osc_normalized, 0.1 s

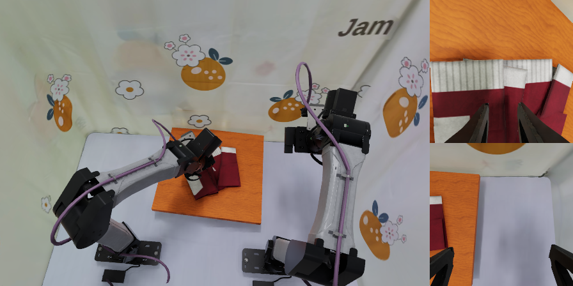R 281 -271 297, 46 2 -89, 3 -100 0, 90. L 287 27 130, 47 -9 -88, 43 -84 32, 26. Camera -116 -30 916, 52 1 -85, 7 -100 2

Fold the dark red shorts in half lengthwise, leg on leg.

[0.000, 0.000, 0.000, 0.000, 0.000, 0.000, -1.00, 0.004, -0.005, -0.013, 0.000, 0.000, 0.000, 0.42]
